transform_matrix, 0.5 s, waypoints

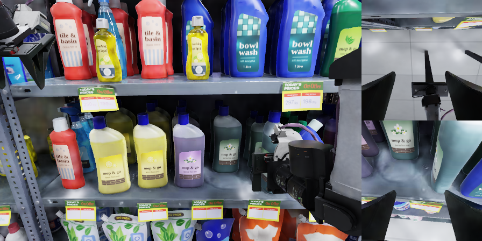R 336 -216 -260, 97 8 -22, 8 -100 1, 86. L 270 378 25, 48 2 -88, 0 -100 -2, 87. Camera -143 5 76, 94 5 -33, 4 -100 -2
right matrix: 0.213 0.084 0.973 0.336 0.032 -0.996 0.079 -0.216 0.976 0.014 -0.215 -0.260; gripper: 0.086
left matrix: 0.877 0.001 0.480 0.270 -0.009 -1.000 0.017 0.378 0.480 -0.020 -0.877 0.025; gripper: 0.087

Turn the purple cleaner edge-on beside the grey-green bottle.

right matrix: 0.121 0.682 0.722 0.350 0.112 -0.732 0.672 -0.143 0.986 0.000 -0.165 -0.257; gripper: 0.087
left matrix: 0.877 0.000 0.480 0.270 -0.009 -1.000 0.017 0.378 0.480 -0.020 -0.877 0.025
